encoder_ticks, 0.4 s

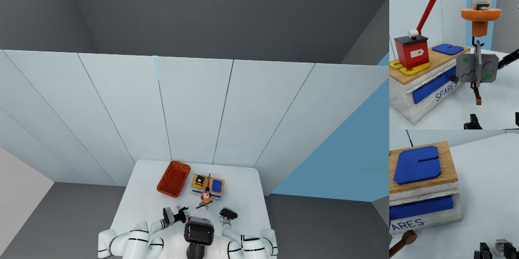R joints 15 98 -169 -106 -26 82 -243, 283 -225 75, 65 -13 -75, -33 -93 -13, 27. L joints -1 -87 153 89 -12 18 -11, 240 52 124, 45 -77 -45, -86 -51 0, 62. Camera -67 14 1340, 68 2 -73, 5 -100 2
2221,3162,124,839,1756,2980,-719,27,2041,1058,3785,3056,1917,2256,1926,62

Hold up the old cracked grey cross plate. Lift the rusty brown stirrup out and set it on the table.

2112,3177,27,901,1495,2959,-719,26,2041,1058,3785,3056,1917,2256,1926,62
